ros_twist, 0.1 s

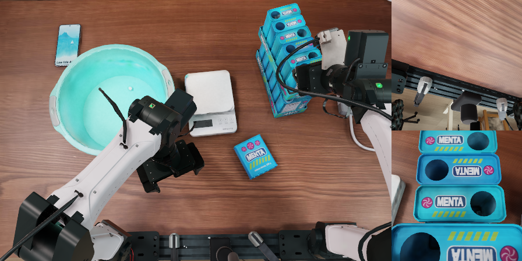R 389 -219 209, 62 18 -77, 27 -96 -1, 79. L 150 99 139, -31 -15 -94, 42 -91 0, 88. Camera 25 43 903, 30 1 -95, -1 -100 -2

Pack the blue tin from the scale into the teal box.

right_twist: {linear: {x: 0.001, y: -0.001, z: -0.032}, angular: {x: 0.00, y: 0.00, z: 0.00}}
right_gripper: {position: 0.037}
left_twist: {linear: {x: 0.000, y: 0.000, z: 0.000}, angular: {x: 0.00, y: 0.00, z: 0.00}}
left_gripper: {position: 0.088}
